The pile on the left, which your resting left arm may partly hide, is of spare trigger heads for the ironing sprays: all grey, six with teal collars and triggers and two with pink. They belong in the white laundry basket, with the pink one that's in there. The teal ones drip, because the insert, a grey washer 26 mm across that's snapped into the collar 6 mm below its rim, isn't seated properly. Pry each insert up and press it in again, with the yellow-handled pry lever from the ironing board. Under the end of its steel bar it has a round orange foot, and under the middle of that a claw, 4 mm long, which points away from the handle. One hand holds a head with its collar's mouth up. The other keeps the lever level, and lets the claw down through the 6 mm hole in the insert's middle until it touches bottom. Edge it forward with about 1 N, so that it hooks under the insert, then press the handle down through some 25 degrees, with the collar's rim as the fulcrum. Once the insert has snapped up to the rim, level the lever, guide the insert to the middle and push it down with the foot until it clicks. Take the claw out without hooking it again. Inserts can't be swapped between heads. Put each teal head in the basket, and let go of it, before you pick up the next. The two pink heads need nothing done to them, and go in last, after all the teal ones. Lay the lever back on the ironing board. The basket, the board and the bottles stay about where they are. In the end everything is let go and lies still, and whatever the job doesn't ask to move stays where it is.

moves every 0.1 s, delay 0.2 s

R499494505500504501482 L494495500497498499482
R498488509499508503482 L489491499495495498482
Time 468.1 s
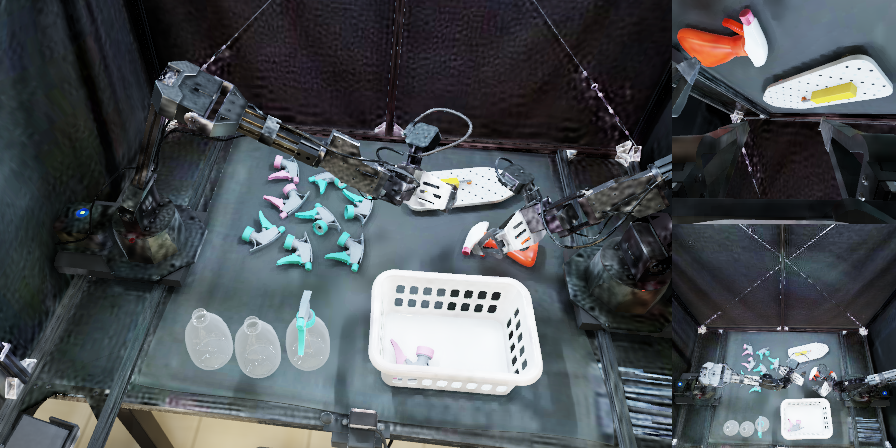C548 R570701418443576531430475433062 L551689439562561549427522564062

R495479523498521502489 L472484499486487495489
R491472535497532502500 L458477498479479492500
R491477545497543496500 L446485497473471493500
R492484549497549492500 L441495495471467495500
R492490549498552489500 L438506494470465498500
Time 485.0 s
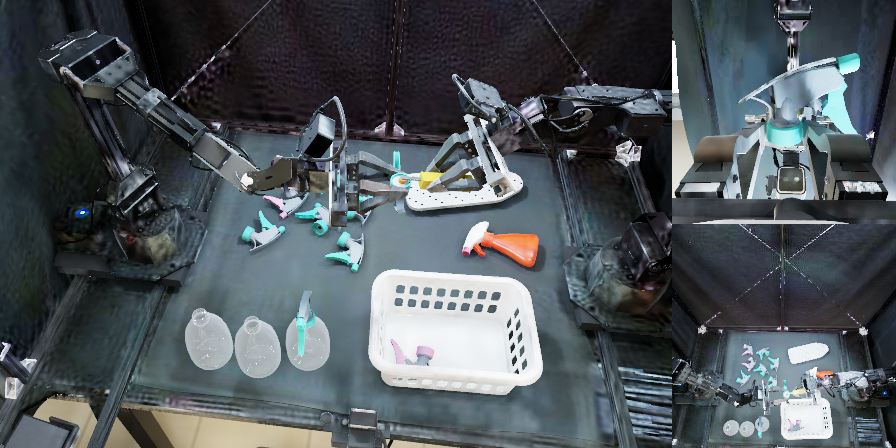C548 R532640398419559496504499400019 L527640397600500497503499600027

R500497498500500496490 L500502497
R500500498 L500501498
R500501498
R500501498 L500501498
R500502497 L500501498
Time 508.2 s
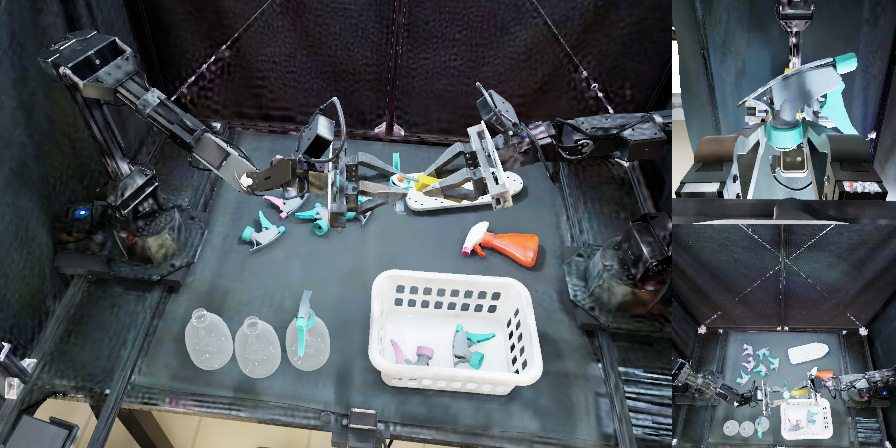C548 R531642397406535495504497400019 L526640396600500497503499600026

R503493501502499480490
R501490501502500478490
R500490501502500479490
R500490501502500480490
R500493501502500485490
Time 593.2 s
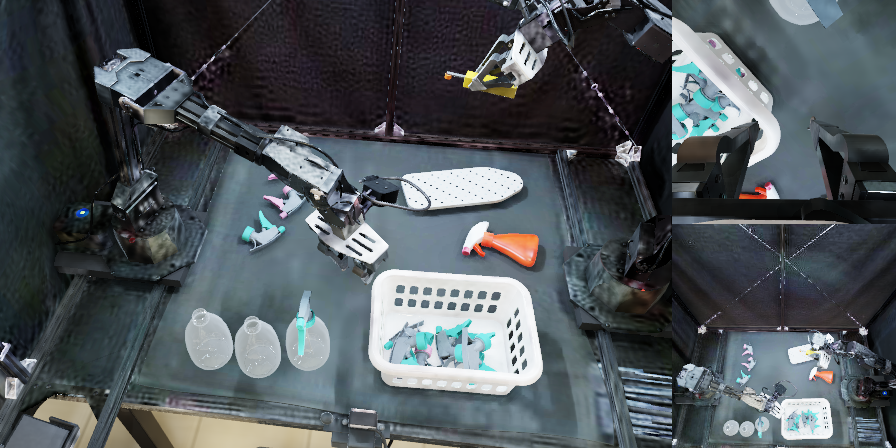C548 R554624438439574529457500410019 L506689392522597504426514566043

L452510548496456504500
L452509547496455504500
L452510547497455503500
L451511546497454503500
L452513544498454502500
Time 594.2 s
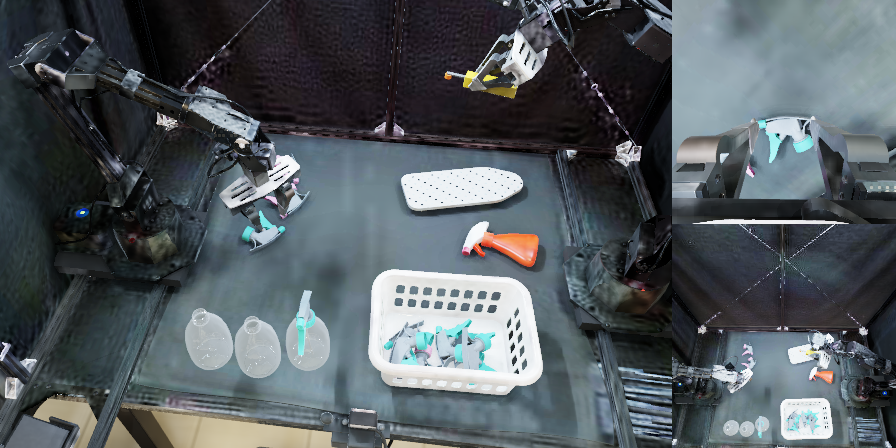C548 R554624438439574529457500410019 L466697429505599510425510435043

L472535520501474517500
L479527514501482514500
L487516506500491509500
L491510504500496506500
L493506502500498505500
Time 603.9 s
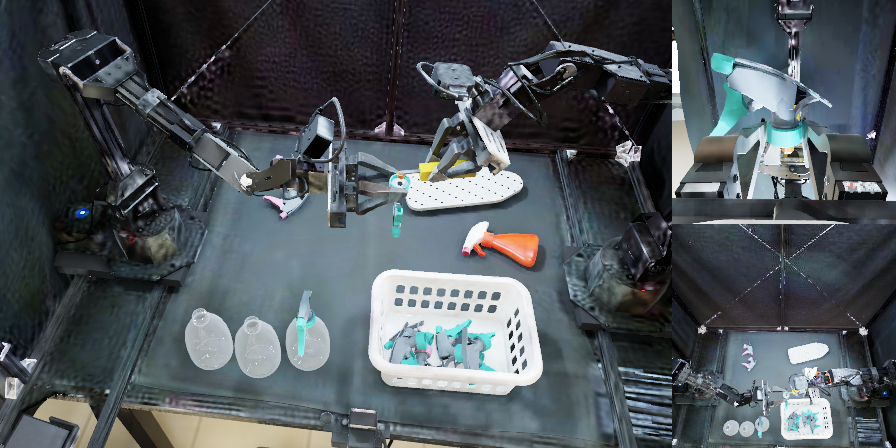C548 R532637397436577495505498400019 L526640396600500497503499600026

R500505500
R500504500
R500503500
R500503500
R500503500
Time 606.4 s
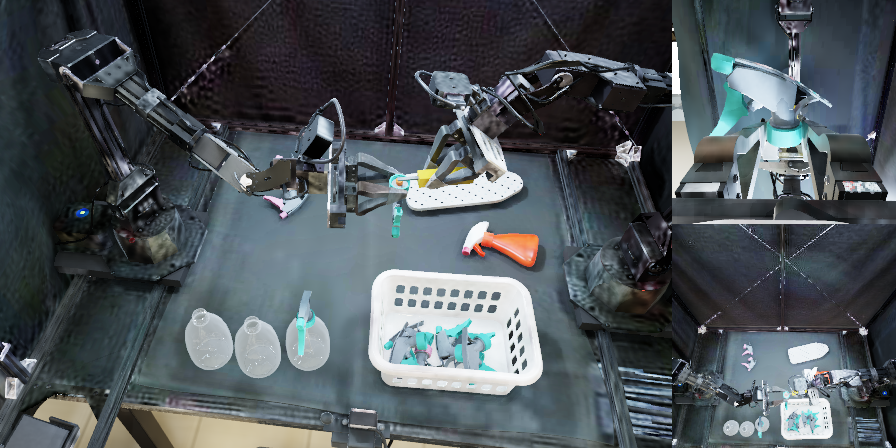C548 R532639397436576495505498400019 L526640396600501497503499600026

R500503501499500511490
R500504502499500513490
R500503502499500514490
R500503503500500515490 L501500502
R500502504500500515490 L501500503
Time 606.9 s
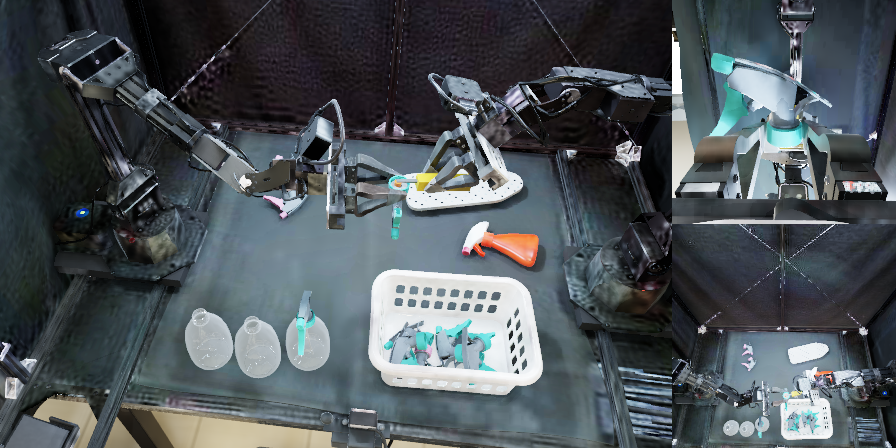C548 R531640396425566494506497400019 L526640395600501496504499600026

R500502503499500514490 L501500502
R500502504499501514490 L501499502
R500503504499501513490 L501500502
R500502504500501512490 L501499502
R501501504500501509490
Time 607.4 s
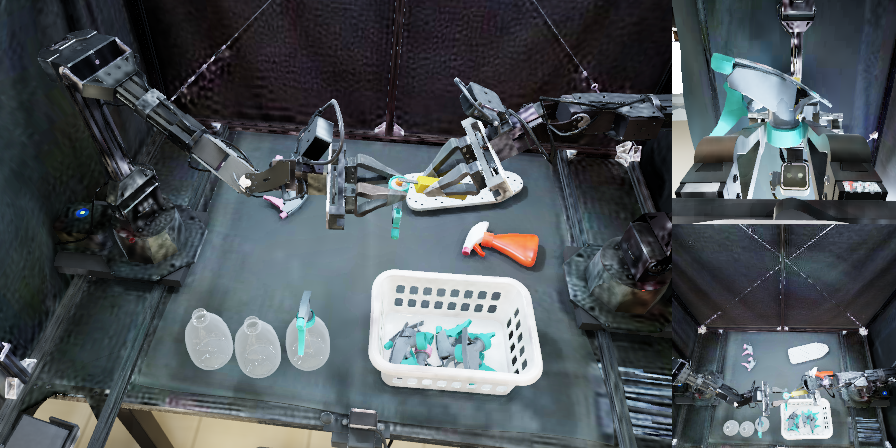C548 R531641396414550492507496400019 L526640395600501496504499600026

R501502504500501508490
R501501503500500505490
R501501503
R502500503
R502500503
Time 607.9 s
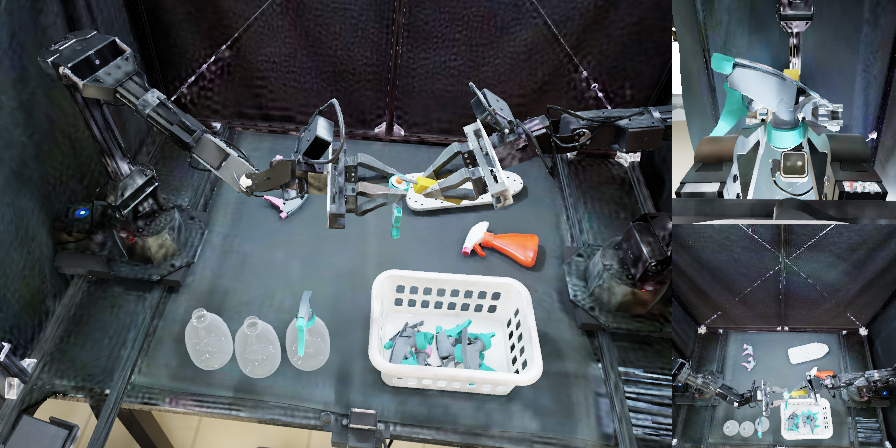C548 R531642396408539492508497400019 L526640396600501496504499600026

R502500503
R502501503
R501500503
R501500502
hold
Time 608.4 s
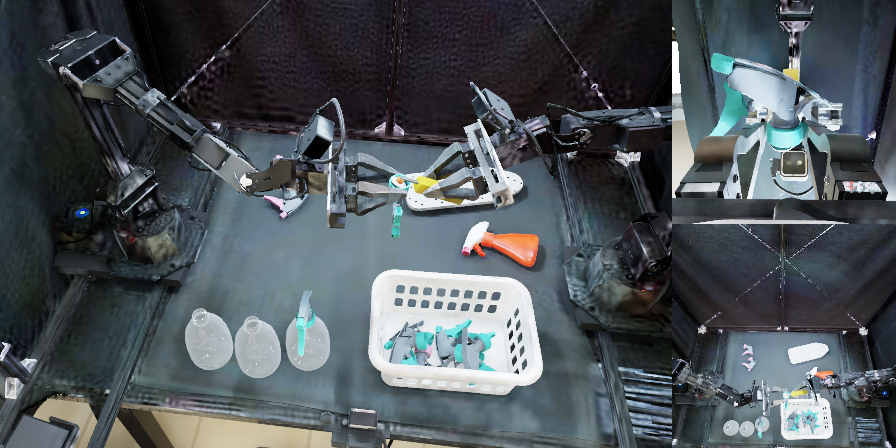C548 R531642396408539492507497400019 L526640396600501497503499600026

hold
hold
R501498500500501493490
R503495500501501485490
R503492500502500480490
R502491499503499478490
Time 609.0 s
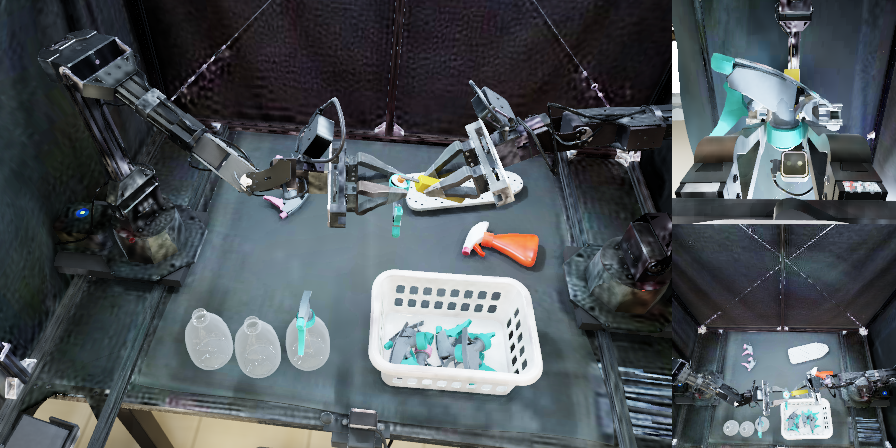C548 R532642397411546493505496400019 L526640396600501497503499600026

R501491499502500479490 L499501498
R500490498502500480490 L499501498
R500493498502500485490
R500496498501500490490 L499501498
R499498498500500495490
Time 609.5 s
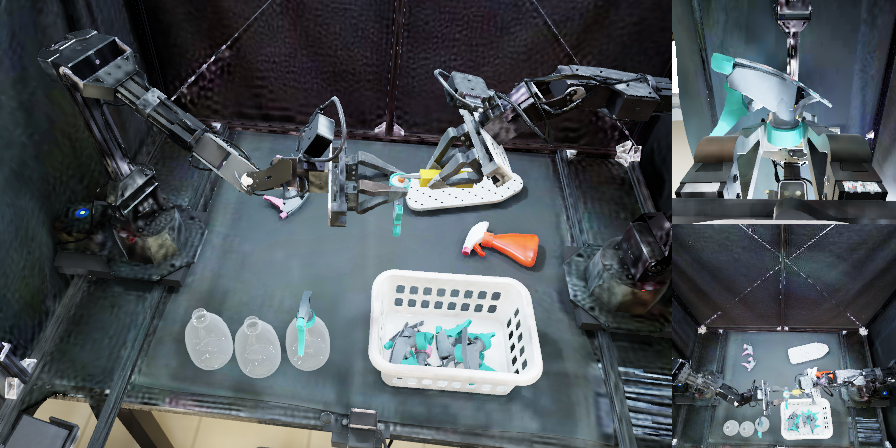C548 R533639397429571495505497400019 L526640397600500497503499600026

R499500498
R500500498
R500501498
hold
hold
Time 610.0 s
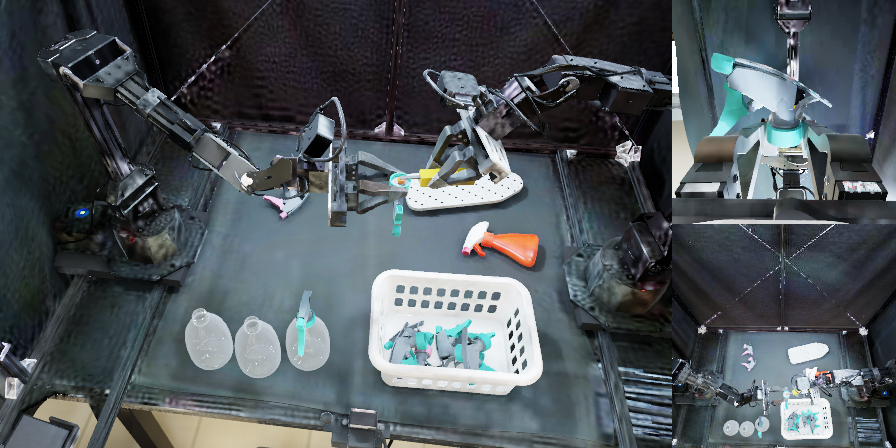C548 R533639397432573495505497400019 L526640397600500497503499600026

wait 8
R500499500
R500498500
R499498500500500501490
R499495500
R499494500
R499493500500500502490
R498492500
R498492500
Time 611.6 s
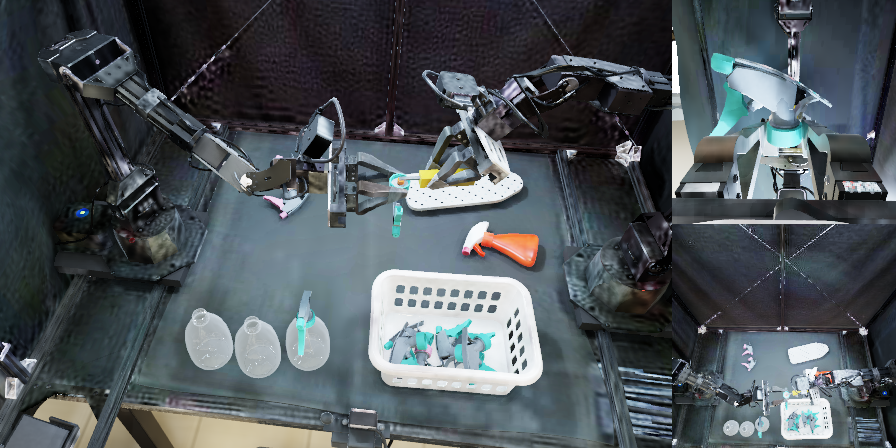C548 R533639397433574495505497400019 L526640396600500497503499600026

R498492500
R499493500
R499492500500500503490
R499492500500500503490
R499492500500500503490
R499494500
R499494500
R500494500
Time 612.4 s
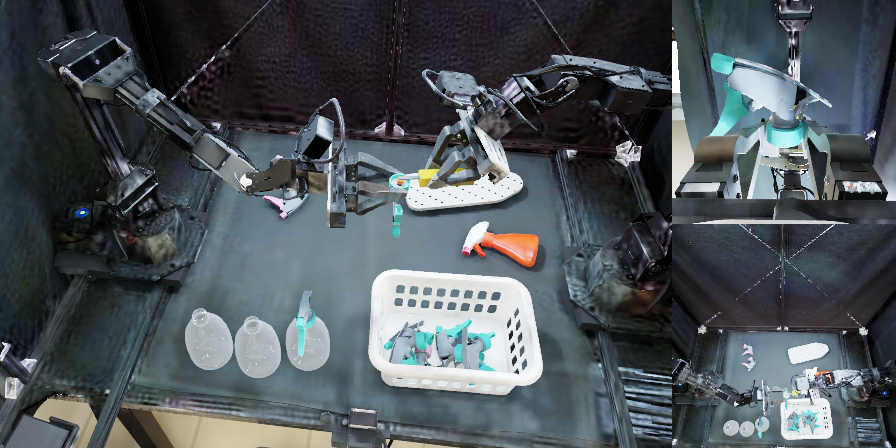C548 R532638397432573495505498400019 L526640396600500497503499600026

R500497500 L501500503
L501500503
L501499503
L501500502
hold
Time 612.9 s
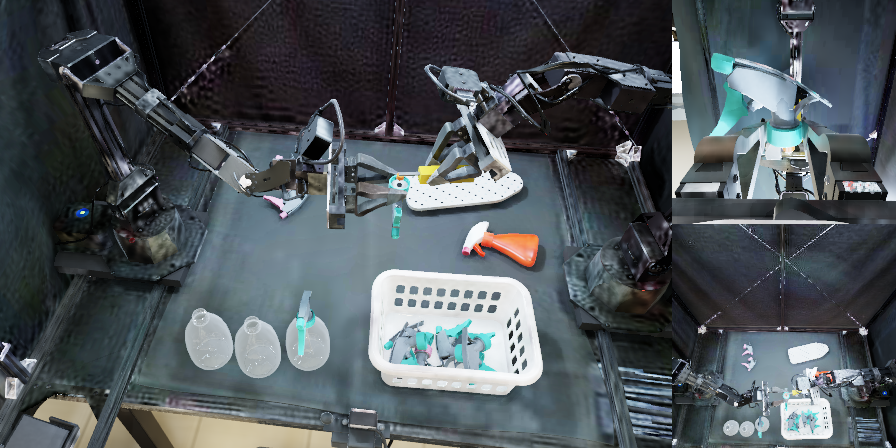C548 R532637397431572495505498400019 L526640396600500496504499600026

L501499502
hold
L501500502
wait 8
R500492500
R500484500
R504473512496508499490 L503506497499502502490
R508469523492517497490 L507511495498505505490
R514480541487530496490 L516527489497511513490
R517492554484539495490 L523540483496517520490
R520502559482544495490 L529551479496518527490
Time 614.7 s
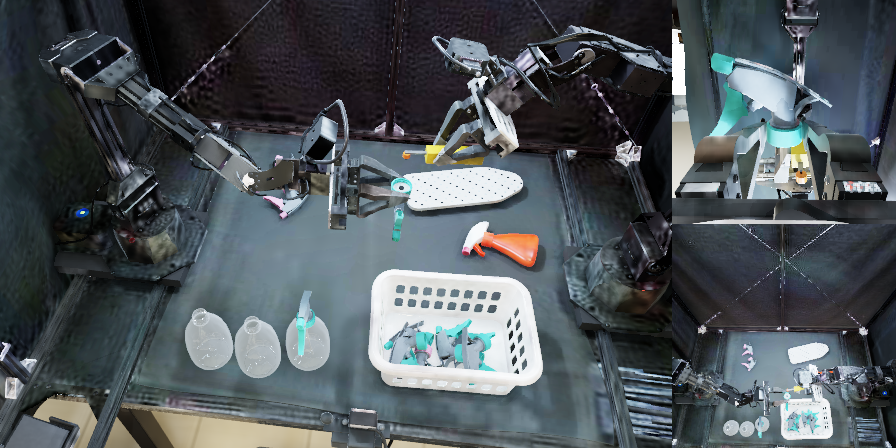C548 R535628401432573499492490401019 L528642394600504492508501600026

R522506559482545495490 L531557477497518531490
R522516555484545494490 L529553475499515531490
R514512535491529495490 L520538484501509523490
R513519534491528493490 L520539485504507524490
R514531536488534490490 L526547482509505527490
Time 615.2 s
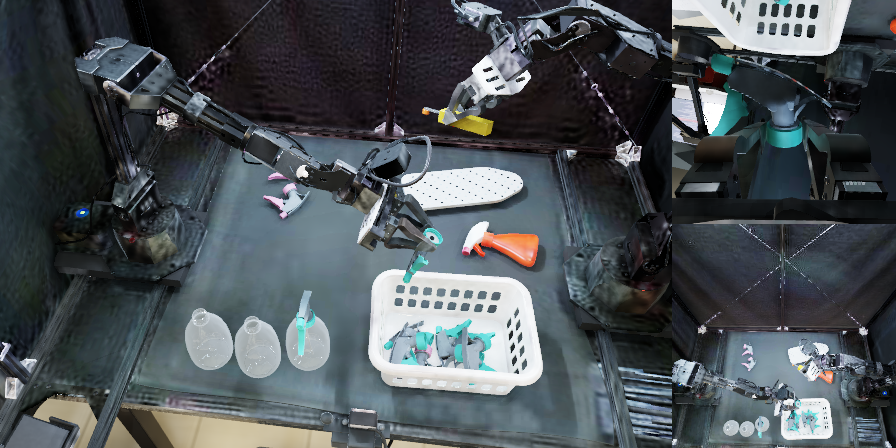C548 R543630424444581519433469433019 L540664385585541468527516595026

R517542545486543487490 L530557478512503532490
R517549543488545485490 L530559480515498528490
R517553540490544483490 L529560480517494524490
R517555538493543482490 L524557480515493517490
R518556538494543481490 L521553481513493511490
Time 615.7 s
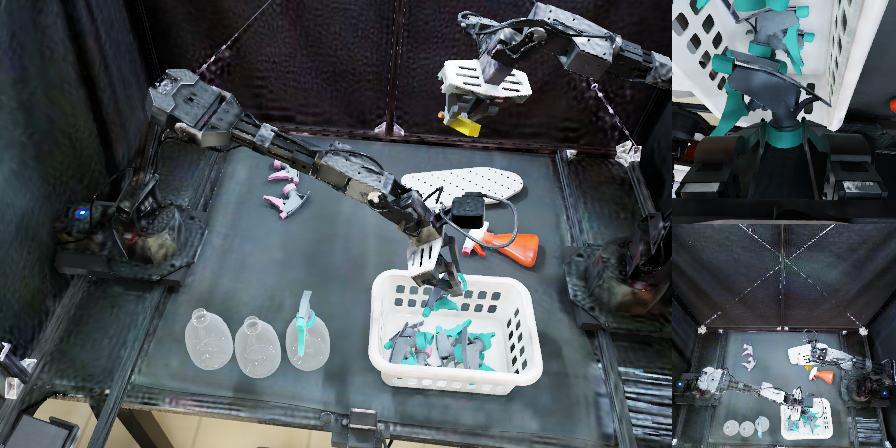C548 R549645439472592528404474488019 L553688380560577476521514597026

R519555538497543481490 L514538488509495505490
R519554538500544480490 L509524492505497501490
R519554537503544479490 L505509493
R519553537505543479490 L501504492
R520552537508542479490 L499500493
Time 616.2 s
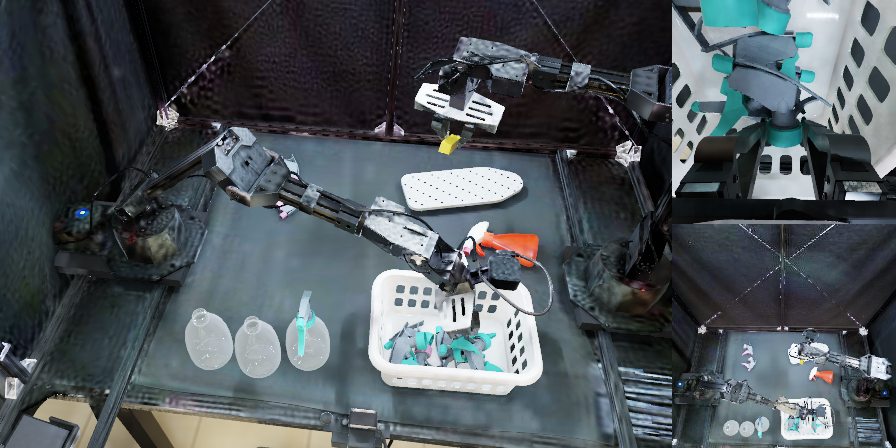C548 R557672455521595524419503559019 L561709376549587494509501600026

R520551538511541479490 L499497493
R519554536514539480490 L499497492
R519558534515536480490 L499497493
R514557525512525485490 L498498493
R512554517508516490490 L497497493
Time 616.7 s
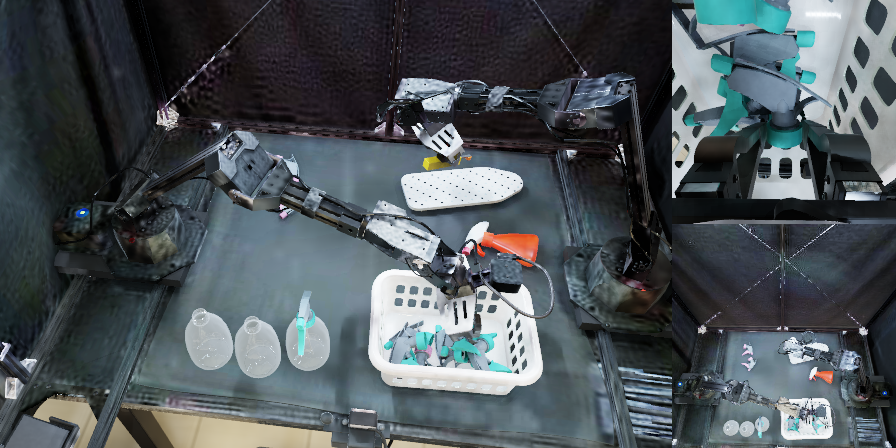C548 R563698470559580513471506596019 L562709376550587494510501600026

R507538509505507495490 L498498494
R504526505503503497490 L498498494
R504513503 L498498495
R504507502 L498499495
R505502501 L498498494
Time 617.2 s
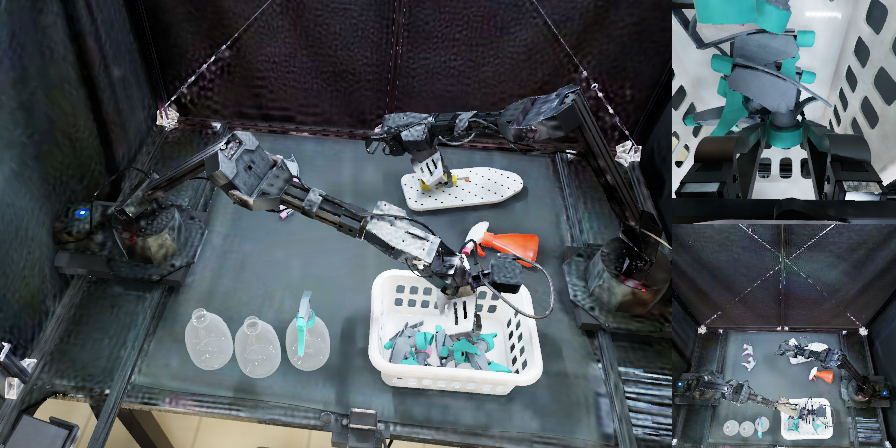C548 R565715474566574510484501599019 L562709376550587495510501600026

R505499501 L498498496
R505499501 L499498497
R505499501 L498498496
R505499501 L499498497
R505500501 L498499497
R504499501 L499498498
R504500500 L498499497
R503499500 L499499498
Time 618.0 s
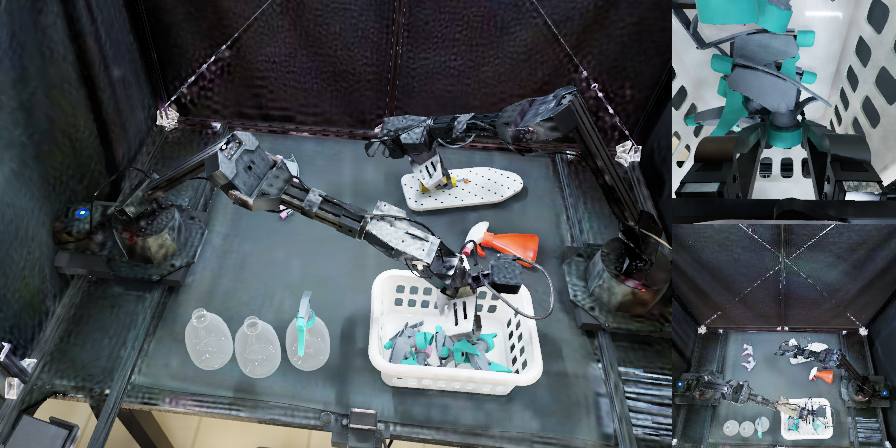C548 R565715474567574510485500599019 L562709376550586495510501600026

R503499500 L499498497
R502500500 L499499498
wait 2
L500498498
L500498498
hold
L500499498
hold
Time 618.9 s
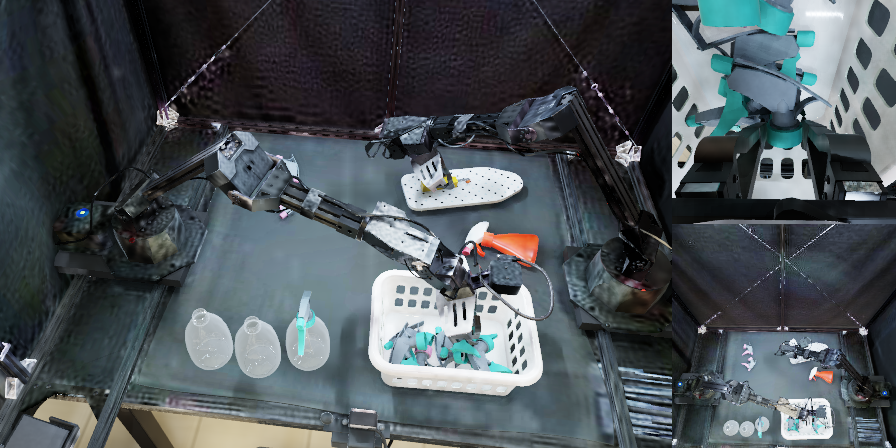C548 R565715474567573510485500599019 L561709375550587494510501599026

L501499502
L501499502
L501500502
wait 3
L501499502
hold
hold
R500500500499500501526 L501499502501500500518
R500500500500500500526 L500499501501500500518
R500500500500500500521 L501500501500500500516
R499499499500499500505 L501499503
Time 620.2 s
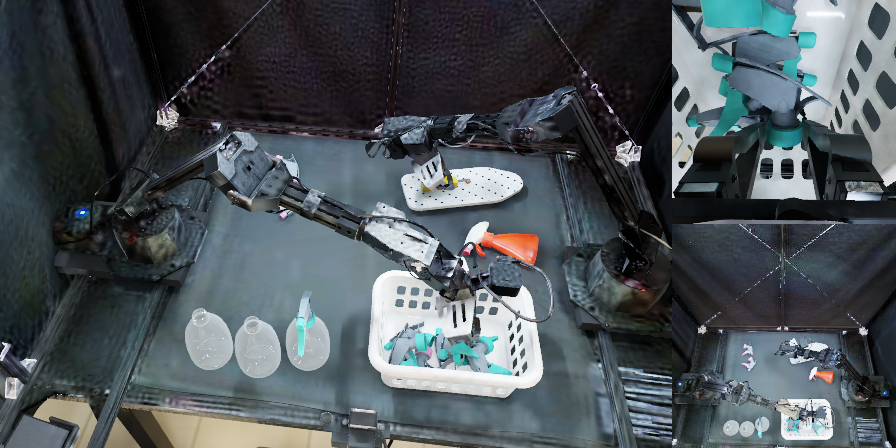C548 R566716474567573509486501599040 L561709374550586494511501599041

R498499500 L502500504
L502500504
L502501504
R499497500 L500493505500498501500
R499494499 L497486504
R499484499 L490465504498495501500
R500473498 L486445505496493500500
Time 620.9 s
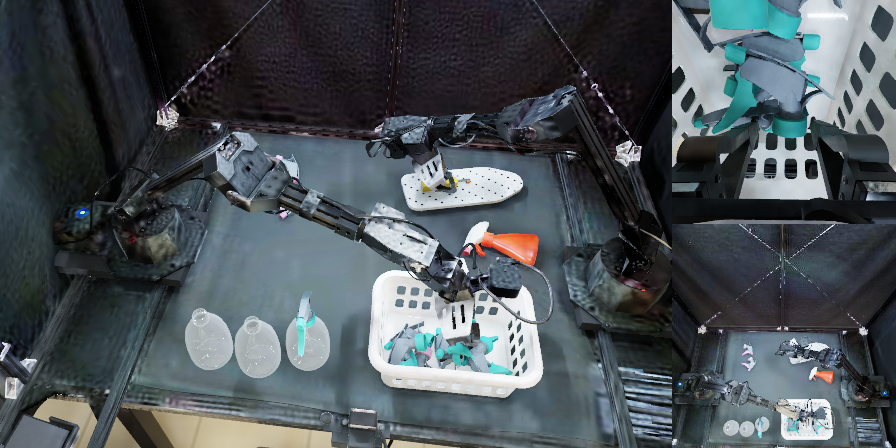C548 R566716474568573510485501599044 L560708374548587494510501599043

R510455487500500500500 L473439518495486502500
R520441477500500500500 L461446530494481505500
R534443463 L453469546495476508500
R541452452499500500500 L451490557496473510500
R542460450500500501500 L451505569497471510500
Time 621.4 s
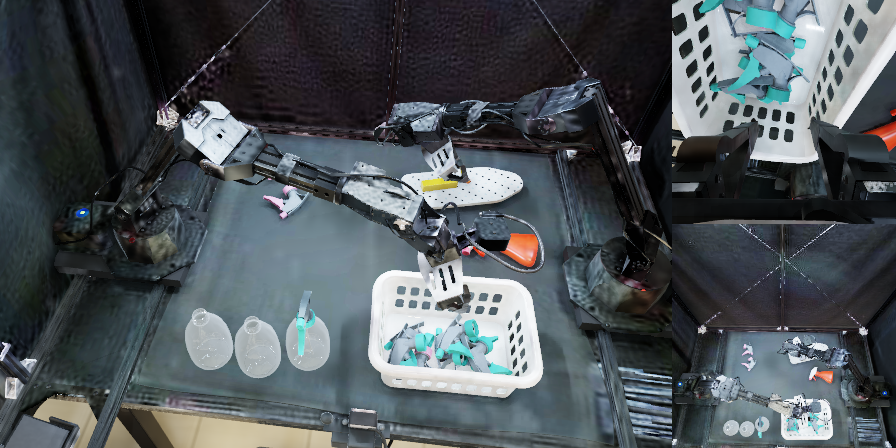C548 R572702470569572508486502599044 L549688379546589496492508599043

R541465452501499502500 L451511572497470509500
R531475464502499503500 L451512571497469508500
R521483474501499503500 L451513568498468507500
R510492486 L450514568498467506500
R503496493 L450514567498467505500
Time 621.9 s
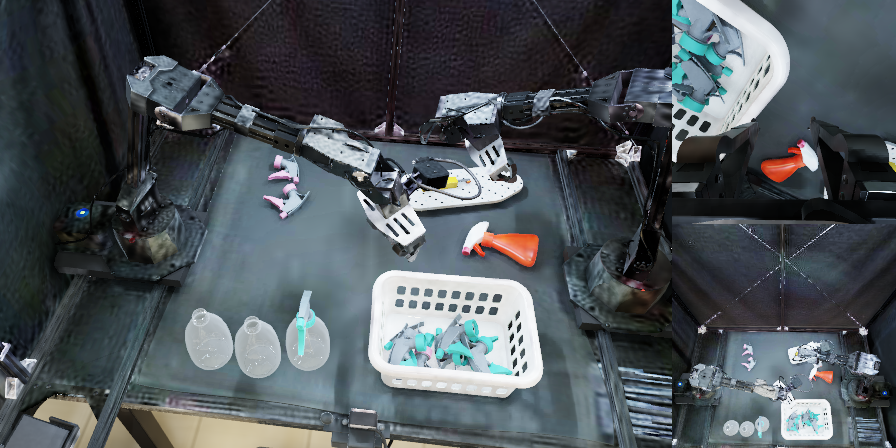C548 R589687452568573509485501599044 L527688405533594507449512585043

R499499496 L450514567498466504500
R499500496 L449515567498465504500
R499500497 L449516566498463504500
R498499497 L448516565497462503500
R498499498 L448517564498462502500
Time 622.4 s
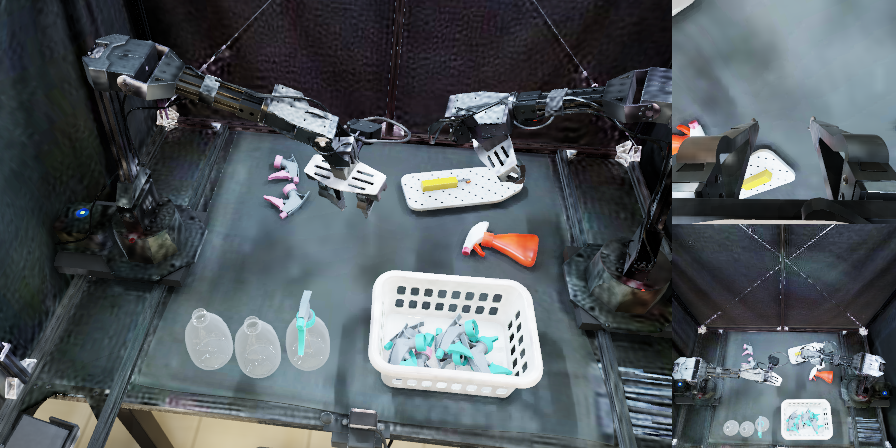C548 R591685450567573509485501599044 L505691434522596517410513542043

R499500498 L448517563498461502500
L449523560498460504500
L449529558498460506500
L455540549498464510500
L459548542497468512500
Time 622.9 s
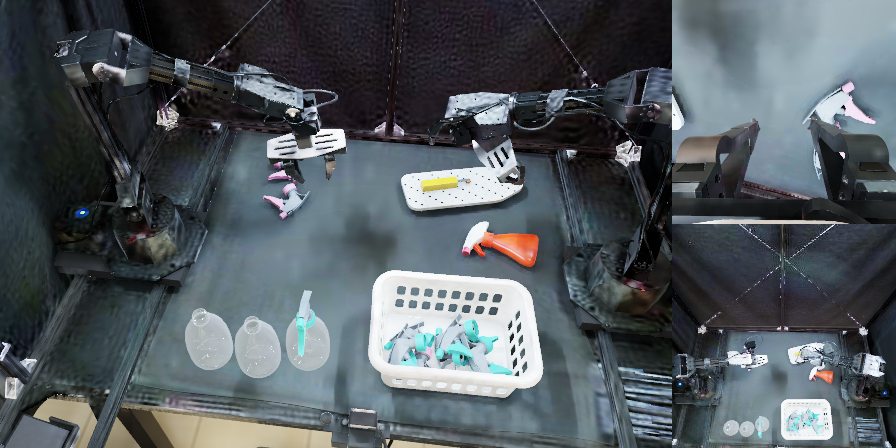C548 R590685449567574510485501599044 L485696460510597522402514483043

L469544527497478512500
L476537518497486511500
L485525508498493508500
L489517504498496506500
L491512502499498505500
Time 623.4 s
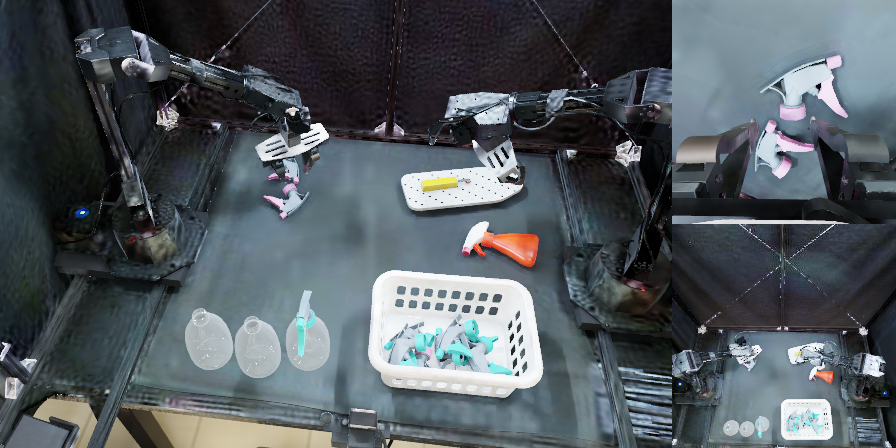C548 R590685449567574510485501599044 L476707471495598520411505454043

L491512502499499505500
L491512502499498505500
L492511502499499504500
L492508501499499504500
L494506501
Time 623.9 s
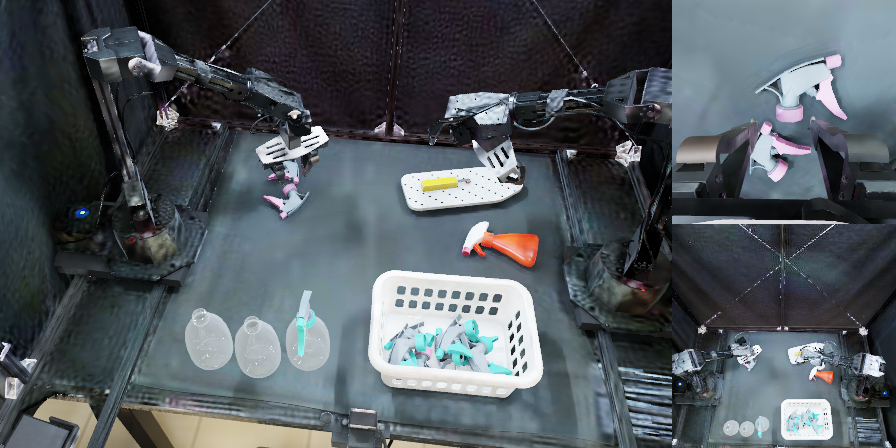C548 R590685449567574510485501599044 L475709472492598520412503453043

L497503501
L498502500
hold
hold
hold
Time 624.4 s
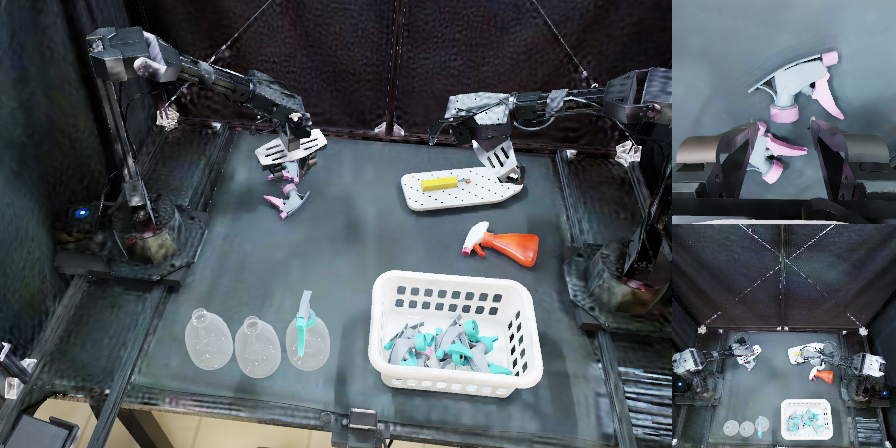C548 R590685449567574509485501599044 L474711472490598519412500453043

L499504501
L499508502
L498518504
L498525505500499499500
L497525505
L498521504
L499514502
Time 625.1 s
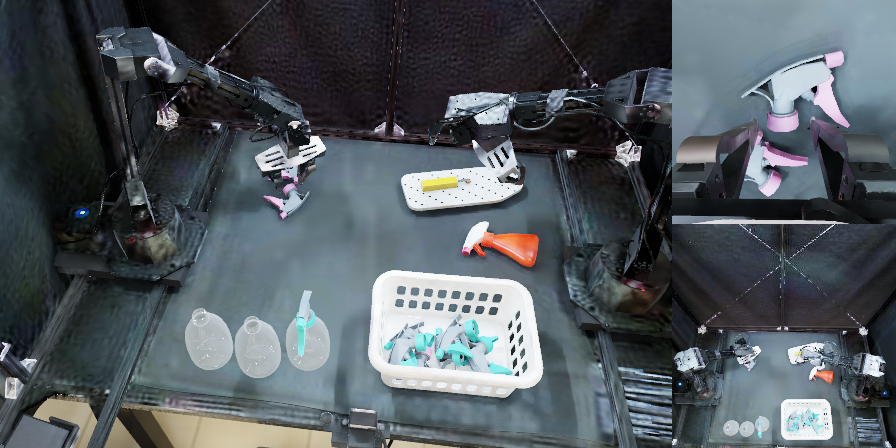C548 R590685449567574509485501599044 L472718473490598519412500452043

L500509502
L500504501
hold
hold
hold
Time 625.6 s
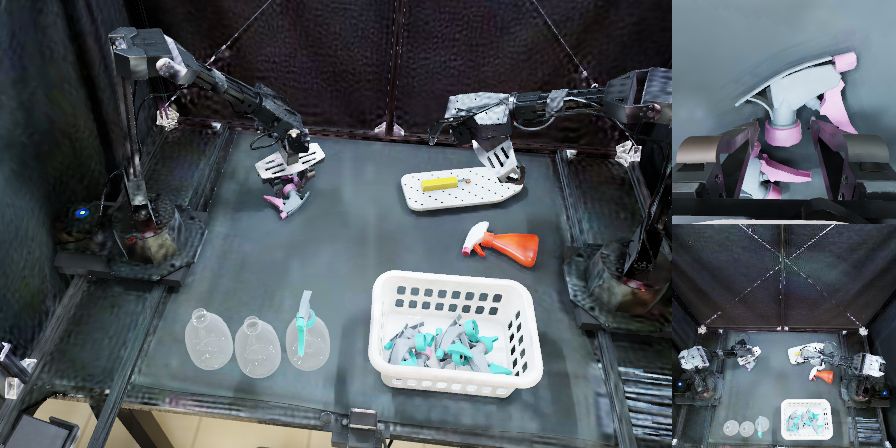C548 R590685449567574509485501599044 L472722474490598519412500452043

L500500500500499499460
L500500500500500500460
L501499500500500500470
L501499500500500500474
L501500499500500500474
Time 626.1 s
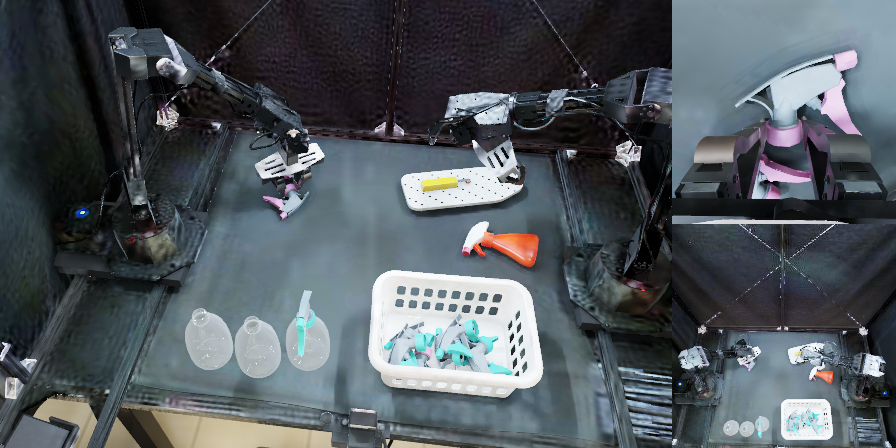C548 R590685449567574509485501599044 L472722474490598519412500452026

L501500499500500500474
L501497499
L501494500
L502481500
L503468500
L506445498501503498490
L509428496501505498490
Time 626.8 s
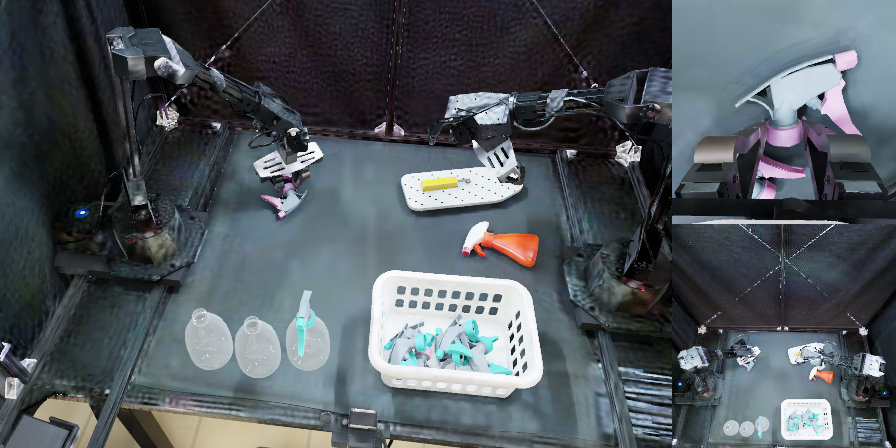C548 R590685449567574509485501599044 L471718474488598518413498451026

L522436477499518499490
L534452458498531500490
L544470445497540500490
L547478440498542500490
L547483440498542500490
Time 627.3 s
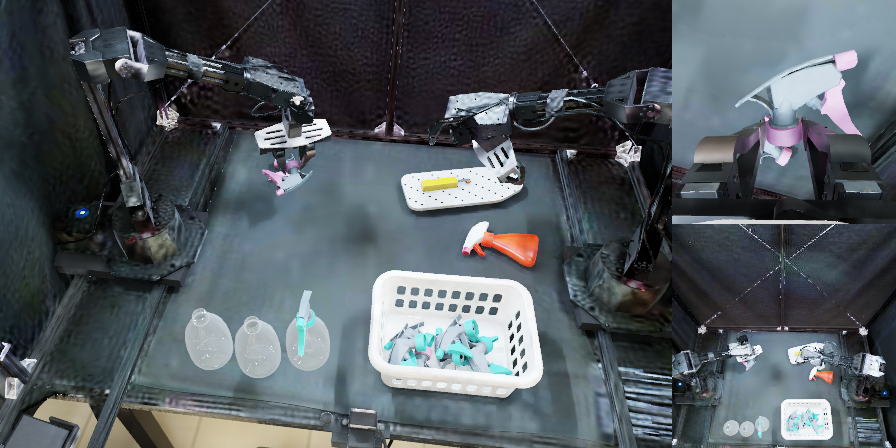C548 R590685449567574509485501599044 L479697463492598519402496480026

L548486439498541500490
L548486438498540500490
L548486437499539499490
L549485435499539498490
L549485434498538497490
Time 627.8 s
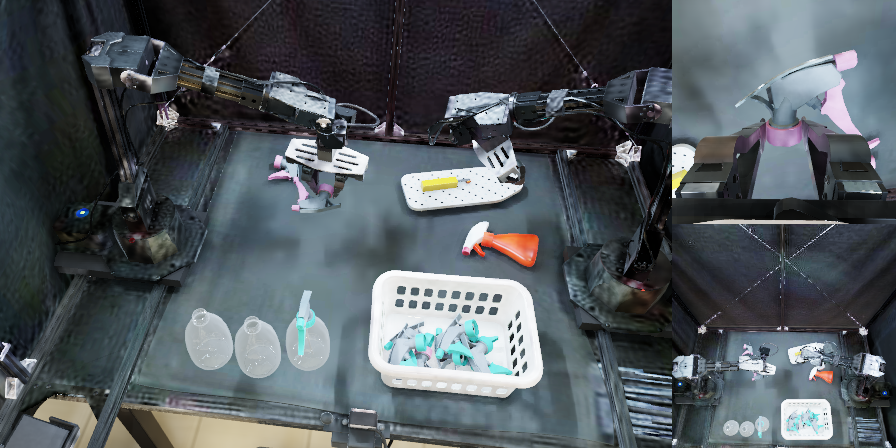C548 R590685449567574510485501599044 L498691438502598518409495540026

L549484433498537496490
L549484434499535496490
L549483432499534494490
L549483431499534493490
L549481431498533491490
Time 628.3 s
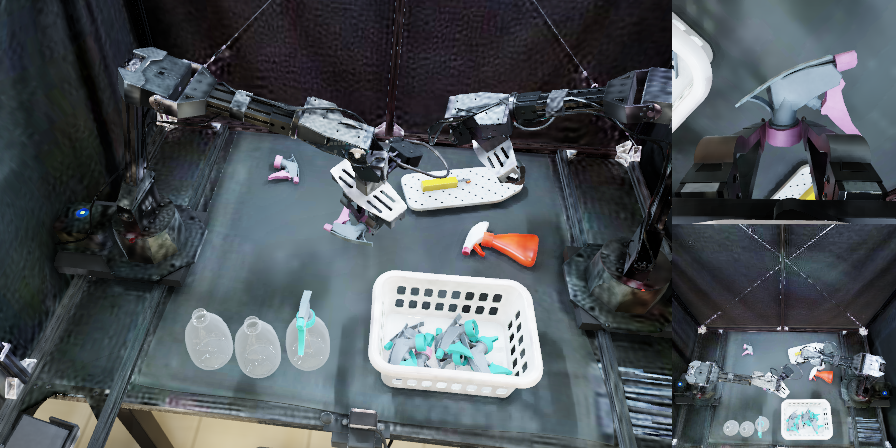C548 R590685449567574510485501599044 L518687411513598513443497582026

L548481431498533491490
L549483432498531489490
L548486432498531487490
L545507442499526487490
L541528451499522489490
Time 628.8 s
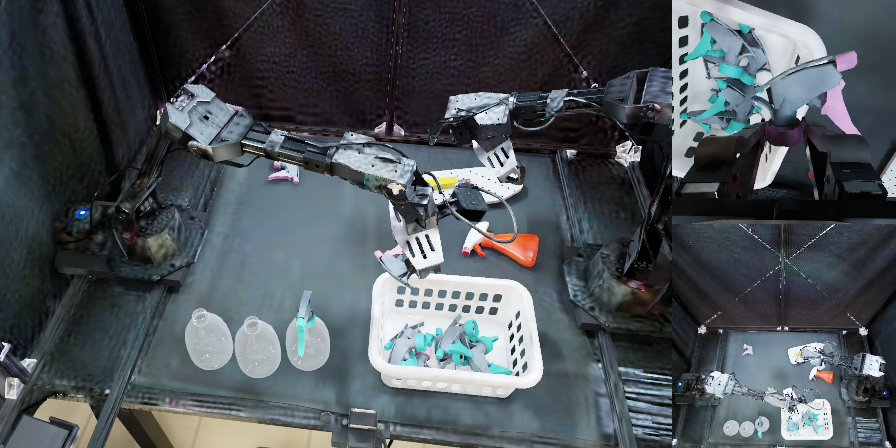C548 R590685449567574510485501599044 L539683384527596502489501599026

L531543469499515492490
L523547482499510494490
L516532490499505495490
L511522493499503496490
L507508495499502497490
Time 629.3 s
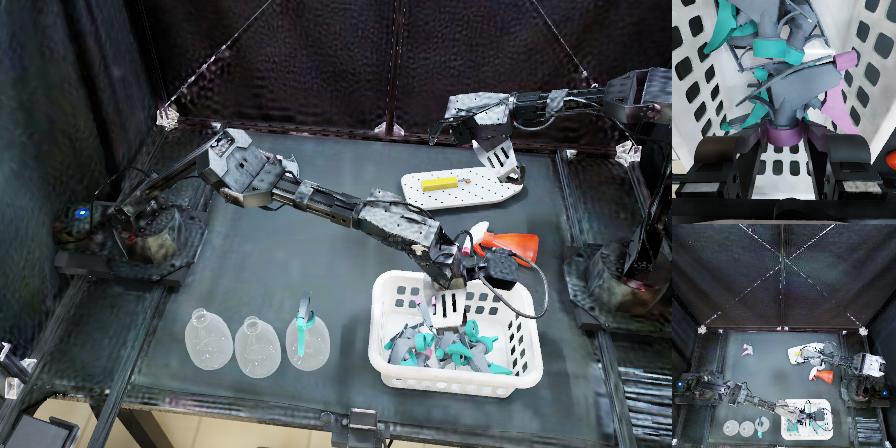C548 R590685449567574510485501599044 L551704372534594496510501600026

L505500496499502497490
L504495497499502497490
L504492497499502497490
L504491498499501497490
L503490498
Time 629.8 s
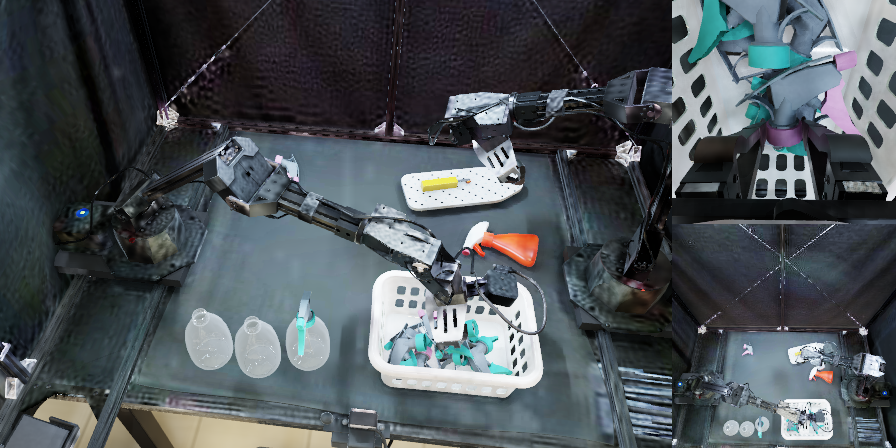C548 R590685449567574510485501599044 L552708371535594496511501599026

L503490498
L503489498
L503489498
L502489498
L502490498
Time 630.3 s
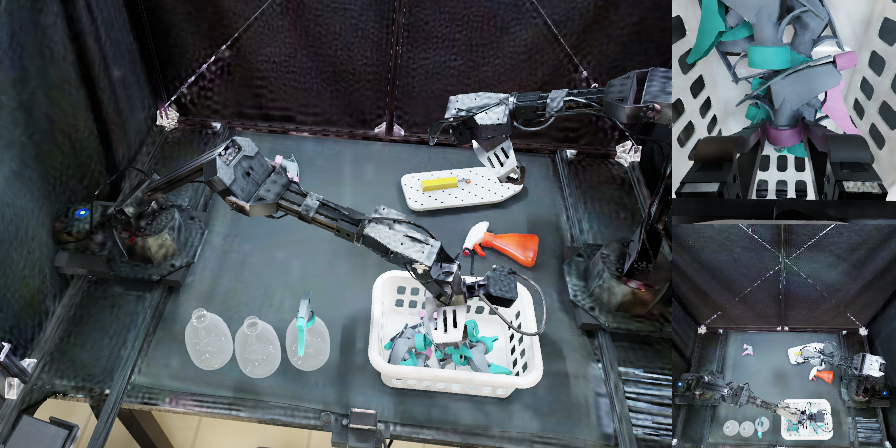C548 R590685449567574510485501599044 L552709371535593495511501599026

L502491498
L502492498
L501495499
L501496499
L501496498
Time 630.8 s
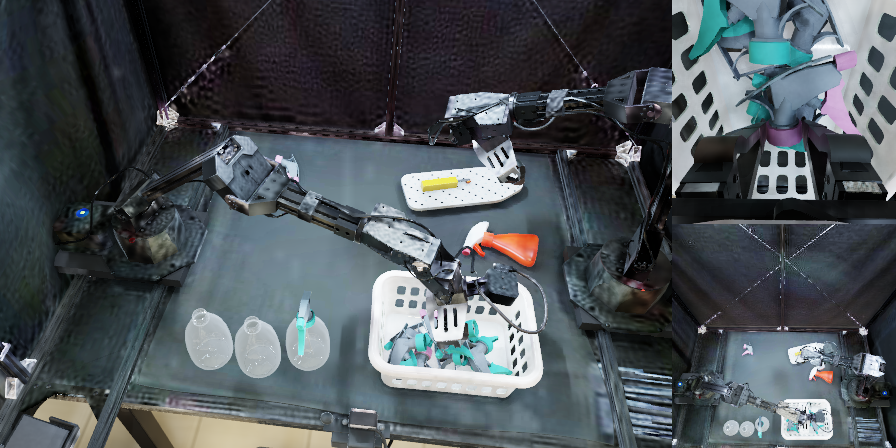C548 R590685449567574510485501599044 L552707371536593495511501599026

hold
hold
hold
hold
L500500500500500500518
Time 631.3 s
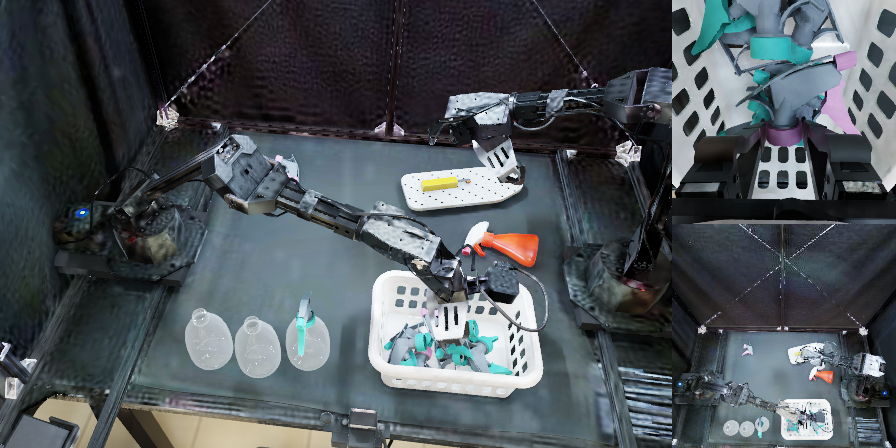C548 R590685449567574510485501599044 L553706371537593495511501599026

L500502500500500501518
L500502500500500501516
hold
L499504500
L499505501
L499504500
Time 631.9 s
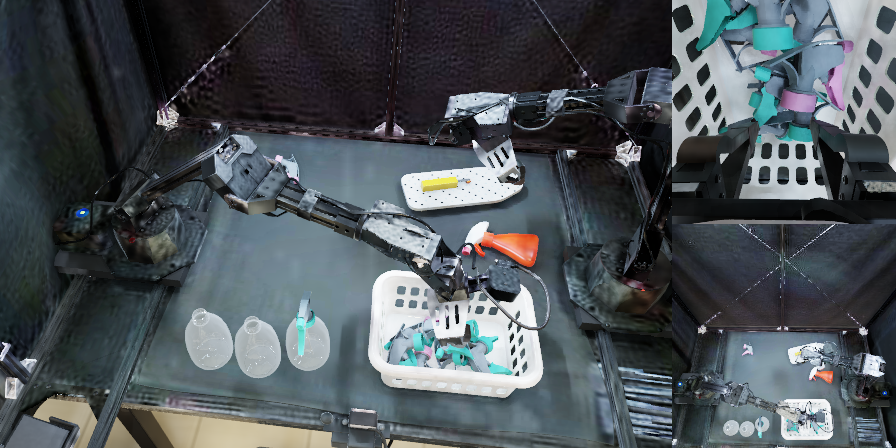C548 R590685449567574510485501599044 L553705371537593494511502599043

L497497500500499501500
L496489502500497501500
L490466504498492501500
L486445505496488501500
L476439523495479503500
